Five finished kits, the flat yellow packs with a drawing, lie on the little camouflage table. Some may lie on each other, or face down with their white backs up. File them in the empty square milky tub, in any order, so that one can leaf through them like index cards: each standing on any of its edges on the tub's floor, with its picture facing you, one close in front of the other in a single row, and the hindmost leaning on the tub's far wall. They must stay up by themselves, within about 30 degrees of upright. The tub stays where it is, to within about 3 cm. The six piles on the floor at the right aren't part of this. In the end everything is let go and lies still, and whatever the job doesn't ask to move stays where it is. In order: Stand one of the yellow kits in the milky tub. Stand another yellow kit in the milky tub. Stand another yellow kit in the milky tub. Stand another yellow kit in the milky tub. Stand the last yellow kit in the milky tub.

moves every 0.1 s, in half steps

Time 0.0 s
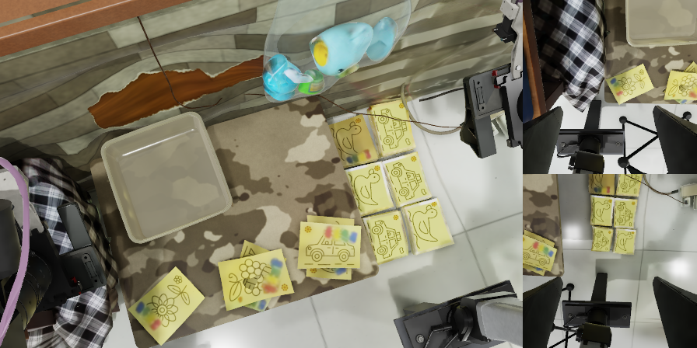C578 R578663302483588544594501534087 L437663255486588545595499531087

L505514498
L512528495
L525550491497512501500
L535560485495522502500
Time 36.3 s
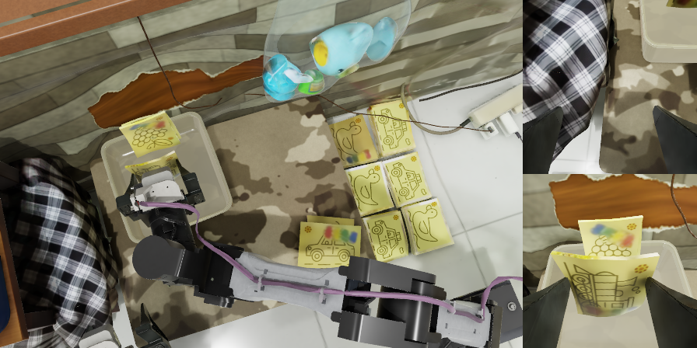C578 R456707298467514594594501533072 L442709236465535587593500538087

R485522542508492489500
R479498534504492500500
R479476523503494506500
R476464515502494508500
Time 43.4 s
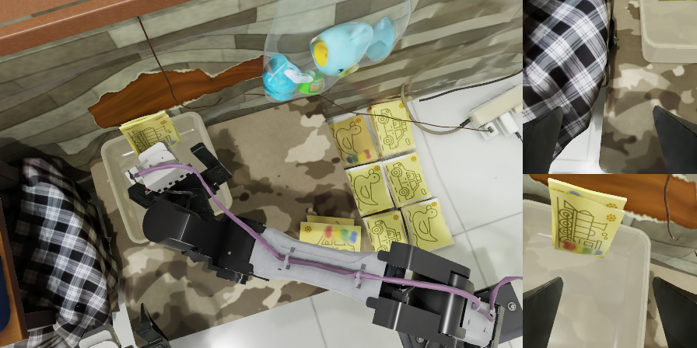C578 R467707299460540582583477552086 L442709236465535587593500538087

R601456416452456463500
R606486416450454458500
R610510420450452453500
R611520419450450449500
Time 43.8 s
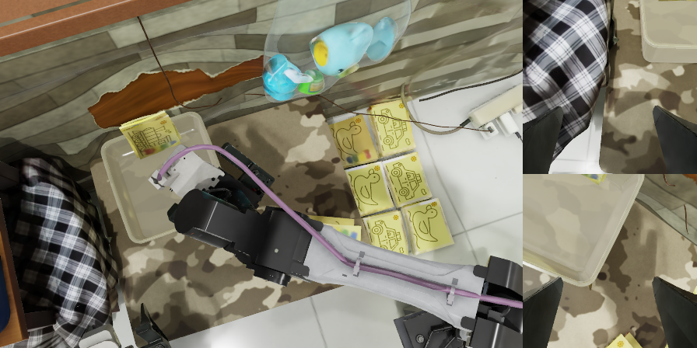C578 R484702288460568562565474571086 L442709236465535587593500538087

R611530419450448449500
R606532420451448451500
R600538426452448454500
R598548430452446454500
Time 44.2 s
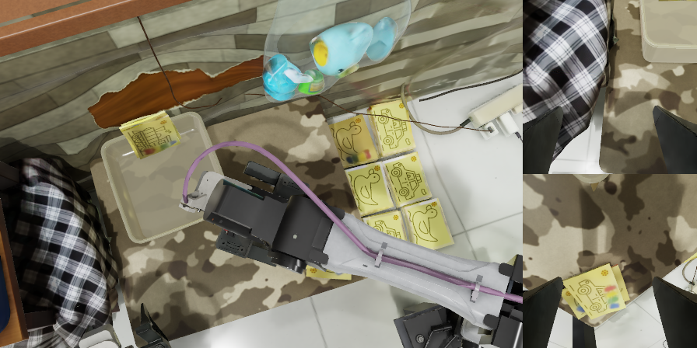C578 R507710275479594527534481592086 L442709236465535587593500538087

R596570435452448454500
R599594437454450451500
R584606447464462461500
R568608457475474471500
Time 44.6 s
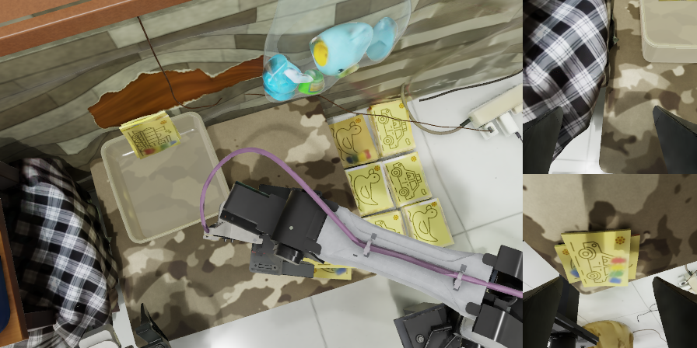C578 R519721268496600506510494599086 L442709236465535587593500538087

R547586471484486483500
R535568480490494490500
R529548484491498491500
R529534484492498489500
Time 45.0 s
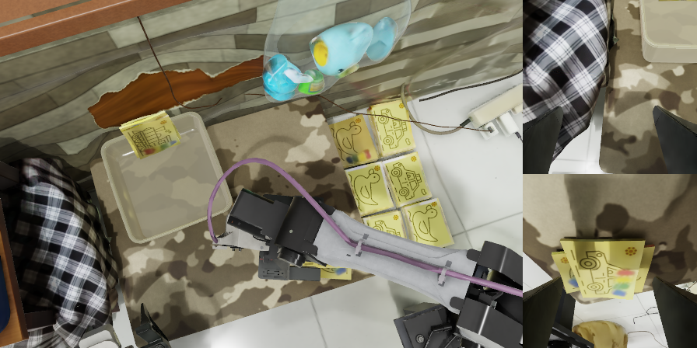C578 R521728267497600503506497600086 L442709236465535587593500538087

R525526486492498489500
R524526488492500489500
R524526488492500489500
R524526488494500490500
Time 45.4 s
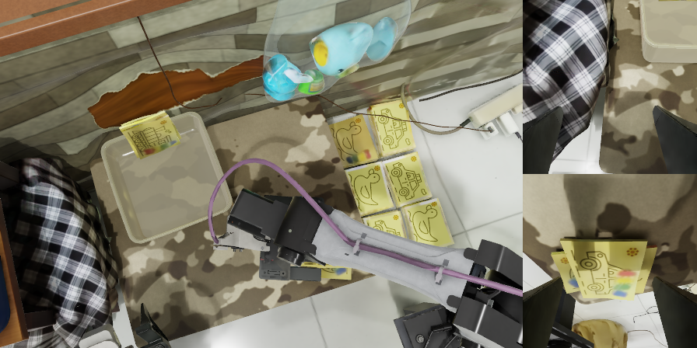C578 R522728266498600502506498600086 L442709236465535587593500538087

R520520488495500493500
R513512493
R504504497
hold
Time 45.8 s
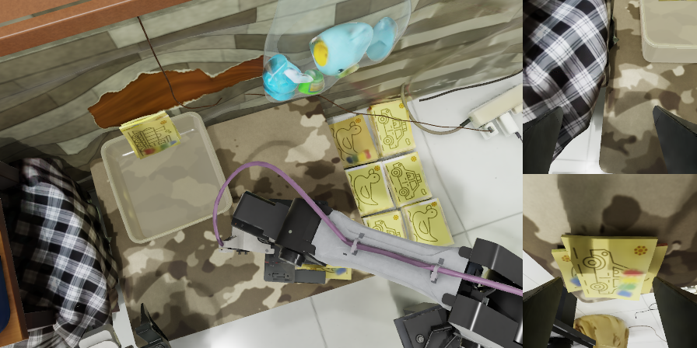C578 R524731265501600500506500600086 L442709236465535587593500538087

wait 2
R507516499
R514530499501498498500
R513532500
R506528501
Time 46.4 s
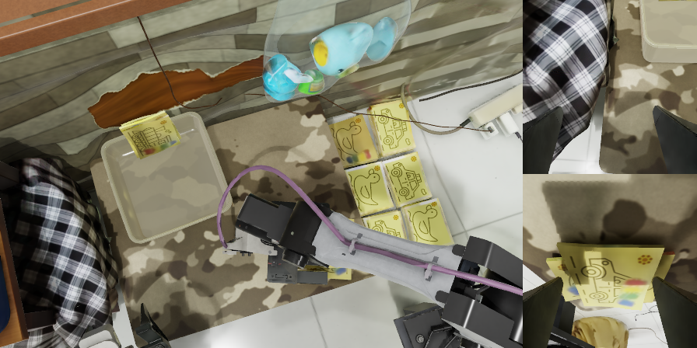C578 R526735265501600500506500600086 L442709236465535587593500538087

R499520506
R497514505
R497508505
R498506504
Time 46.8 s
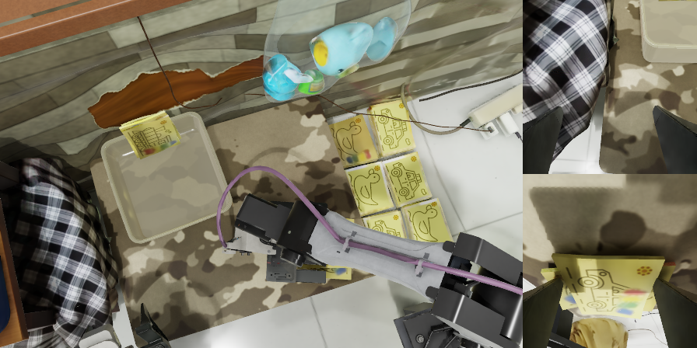C578 R525737265502600500505500600086 L442709236465535587593500538087

R498506504
R498506504
R498506504
R498506504
R498504504
R499504502
R499504502
R499504502
R499504502
R499504502
R499504502
R499504502
R499504502
R499504502500500500482
R499506502500500500482
R500506500498500499489
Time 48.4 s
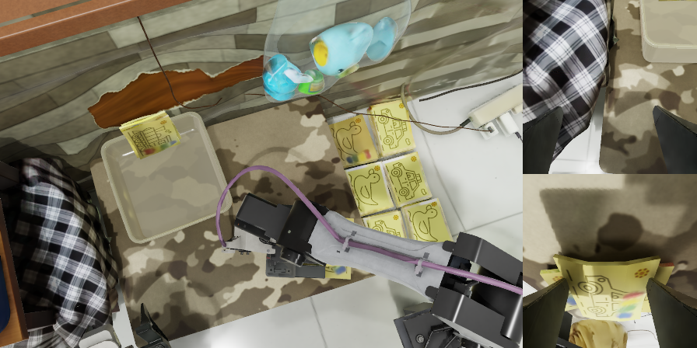C578 R525738266501600501505499600073 L442709236465535587593500538087

R500504500
R500496500
R498488499
R496474500
R490460502500500500500
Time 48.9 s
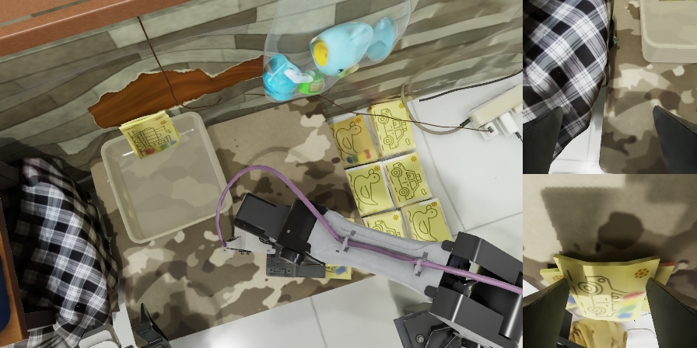C578 R526737265503600500505500600072 L442709236465535587593500538087

R479430505504506509500
R460404511510510519500
R440368516525522538500
R423334521539534555500
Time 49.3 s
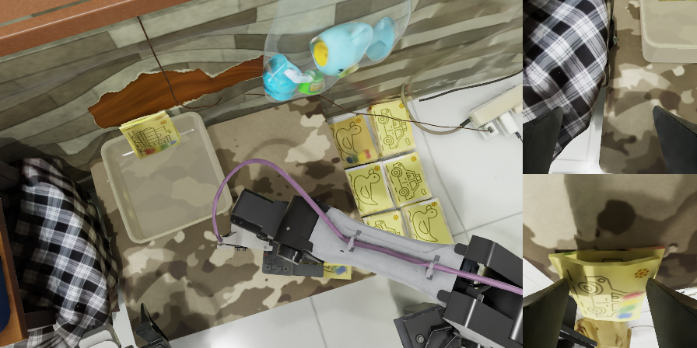C578 R523729266498600503510497599072 L442709236465535587593500538087

R408312524548544566500
R404310524551550570500
R399324528549554569500
R400334531548558568500
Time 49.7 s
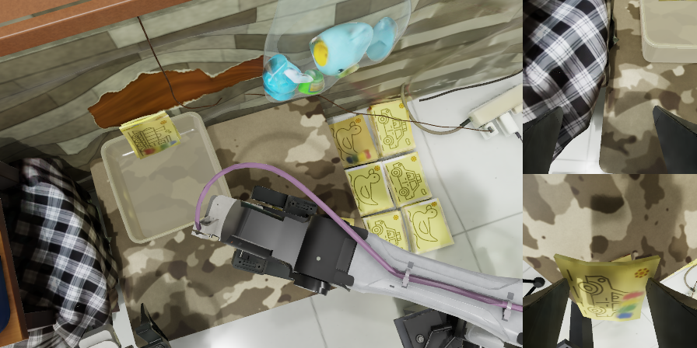C578 R508708269472593526529482594072 L442709236465535587593500538087

R391346539548560568500
R386352544548560571500
R380382556548560568500
R380422563545560565500
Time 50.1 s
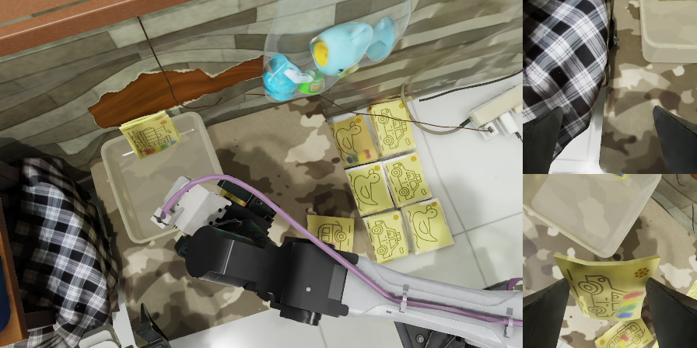C578 R486690275451568555558478578072 L442709236465535587593500538087

R394472571542560557500
R410496572540558553500
R434512569537554549500
R452528565535550546500
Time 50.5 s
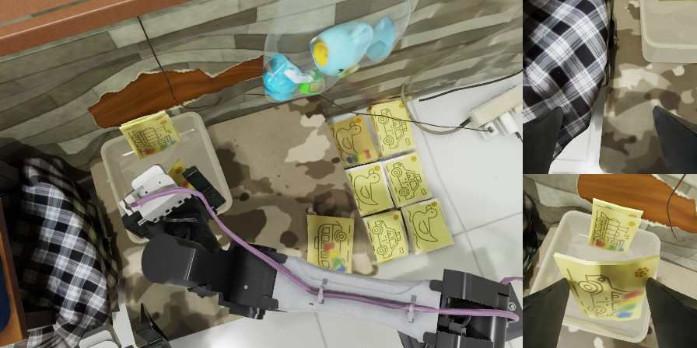C578 R462692288451532581584490554072 L442709236465535587593500538087

R470554565530544537500
R478578567525540525500
R492580562517530507500
R498562555510520498500
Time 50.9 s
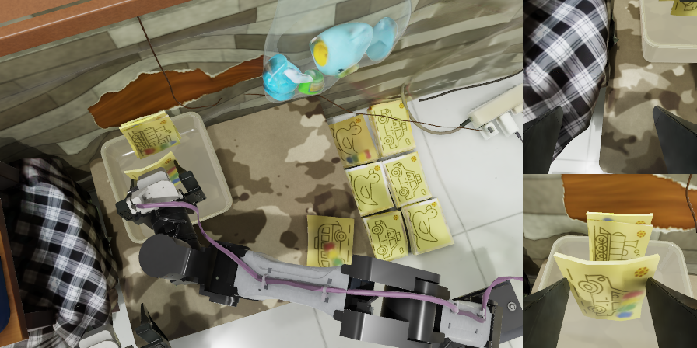C578 R456707296460515590591498541072 L442709236465535587593500538087

R497514548505514503500
R488478539506510510500
R484456521504506514500
R487456511503504511500
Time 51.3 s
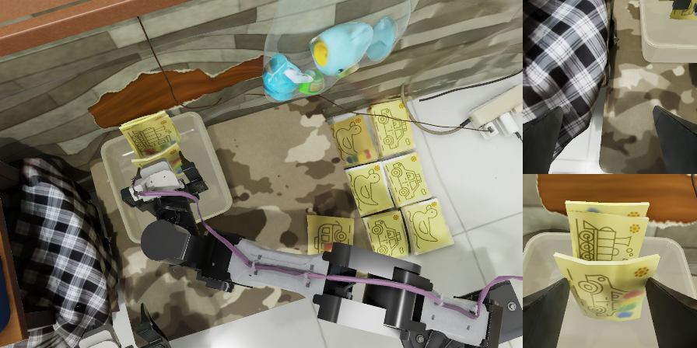C578 R456715303464515592593495537072 L442709236465535587593500538087

R488458505504504509500
R491458504504504509500
R491460504502504508500
R491460504502504510500
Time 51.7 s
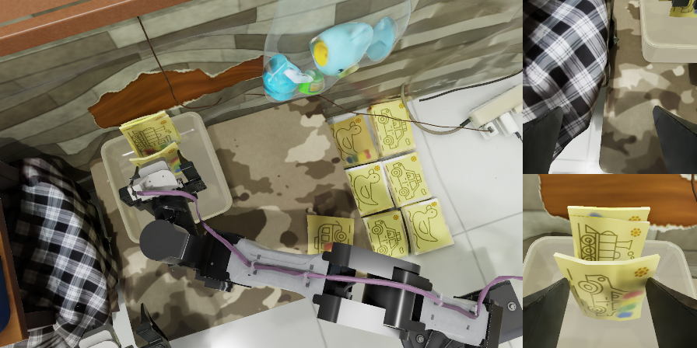C578 R455713303464513592593496536072 L442709236465535587593500538087

R494464503502504508500
R499476502502502505500
R500484500
R501486498
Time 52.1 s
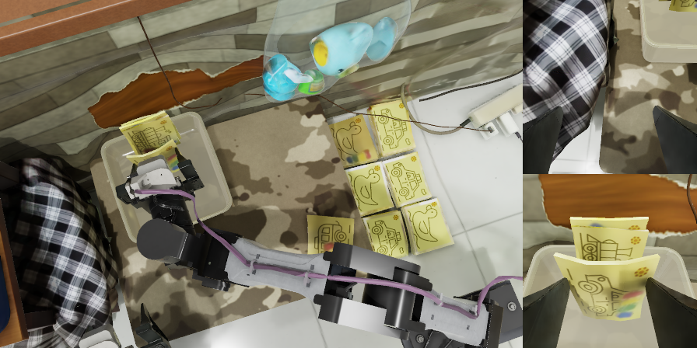C578 R455711303465512593594497535072 L442709236465535587593500538087

R499486497
R500486500
R500488500
R500488500
R498488499
R498488499
R498488499
R500488500
R500490500
R498490499
R498494499
hold
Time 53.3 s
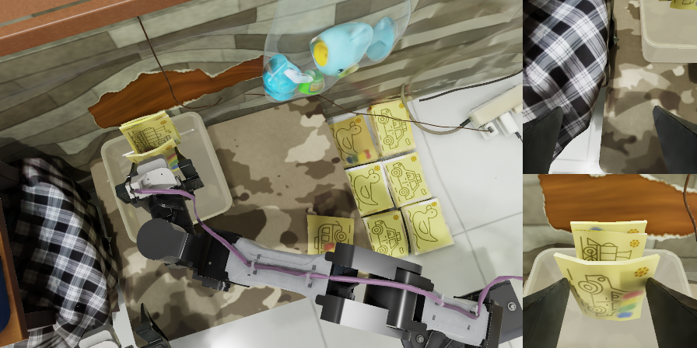C578 R455710303465512593594497535072 L442709236465535587593500538087

hold
hold
R493504517
R487510534
R481518544
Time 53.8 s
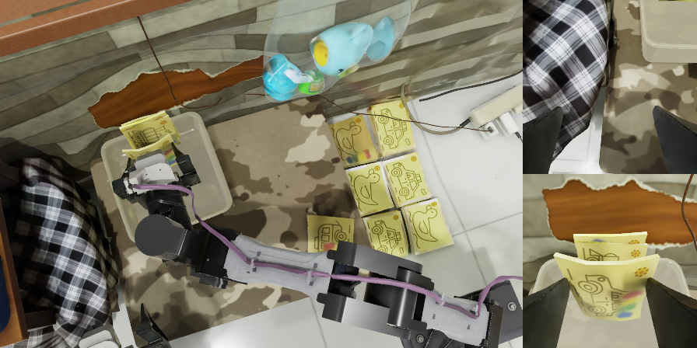C578 R454707305465510593594500535072 L442709236465535587593500538087

R481542549
R484572539497498489500
R485596528495496484500
R487596516496496482500
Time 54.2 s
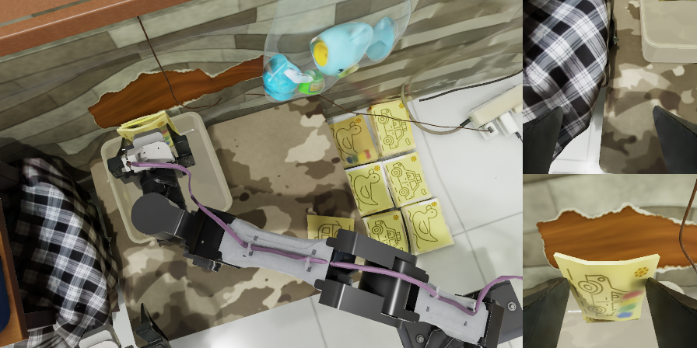C578 R452703312467508594594504533072 L442709236465535587593500538087

R490584510495496484500
R492572507497496485500
R494566506498496487500
R497568505496498486500
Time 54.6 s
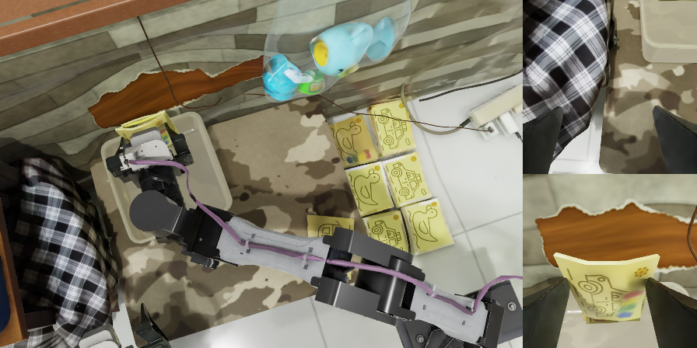C578 R451705313466508594594503534072 L442709236465535587593500538087

R498570504496498486500
R498570504496498486500
R498570504498498487500
R499564502498498487500
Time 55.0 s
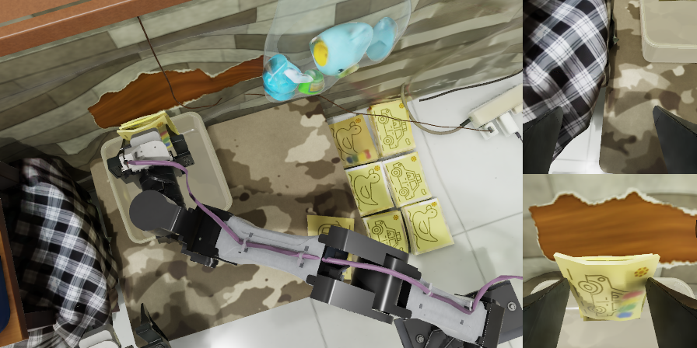C578 R451710314466511593594501534072 L442709236465535587593500538087

R500544500498498490500
R500516500
hold
hold
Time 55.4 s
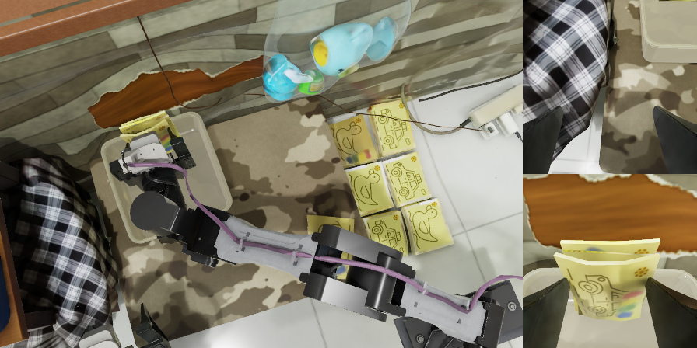C578 R451714314465512593594498535072 L442709236465535587593500538087

hold
R500498500500500500516
R500498500500500500516
R500498500499502502510
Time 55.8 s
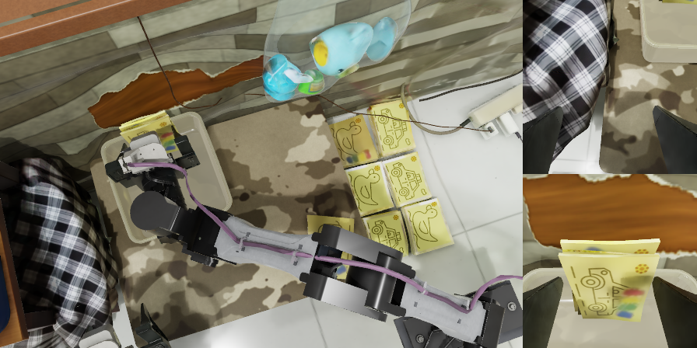C578 R451714314465512593594498535086 L442709236465535587593500538087

hold
R499496493
R499492486
R500490475
R504484466
R518478449493502501500
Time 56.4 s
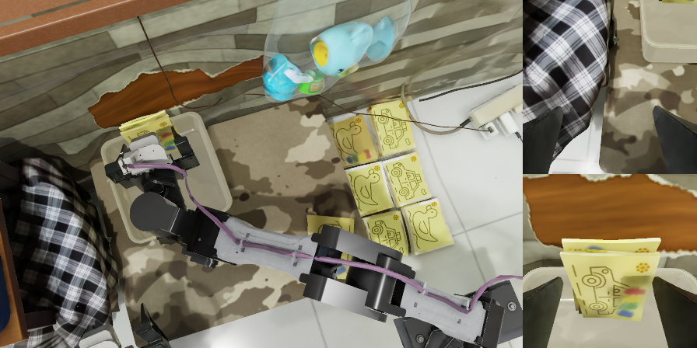C578 R451715312466513593594496535086 L442709236465535587593500538087

R531472433489504499500
R554452424476510503500
R566430422466514509500
R578420430458520519500
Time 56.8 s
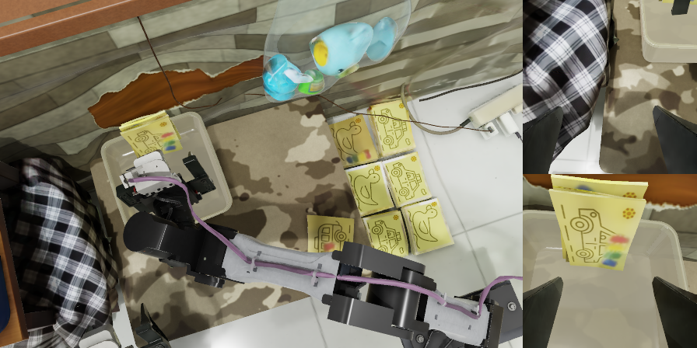C578 R459718302470530590593487535086 L442709236465535587593500538087

R578422435456524527500
R589444434449528527500
R596460431441528525500
R606468427432530525500
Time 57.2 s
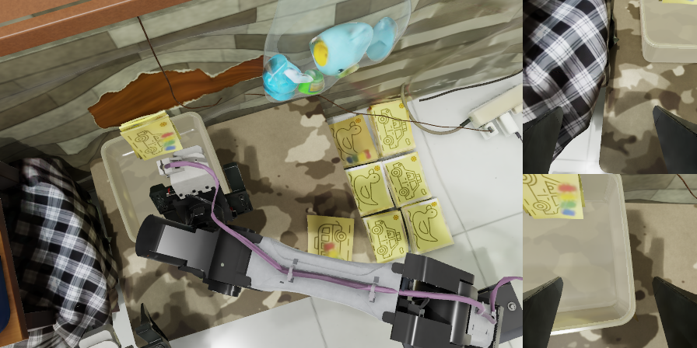C578 R477712292483555582596490526086 L442709236465535587593500538087

R614472429426532524500
R630488435420534519500
R638510437416534512500
R639536434412532508500
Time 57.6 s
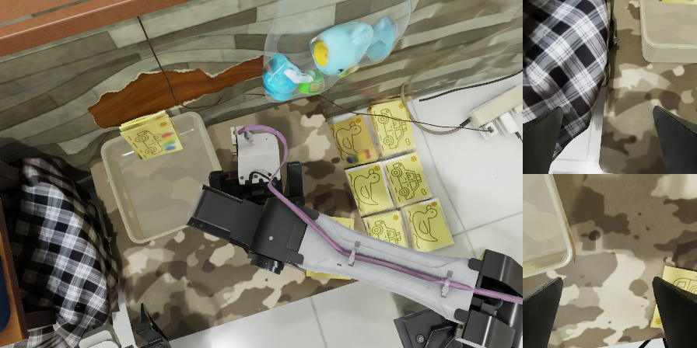C578 R499709283494582556599500511086 L442709236465535587593500538087

R640550429410528502500
R637564430413524501500
R630572431418522502500
R598570439442512503500
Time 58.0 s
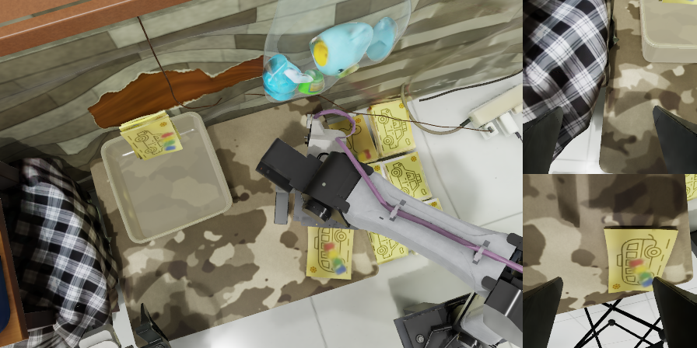C578 R526723276504599511599497490086 L442709236465535587593500538087

R568562448464502504500
R534544461483496507500
R522532471491494504500
R517514482496496503500
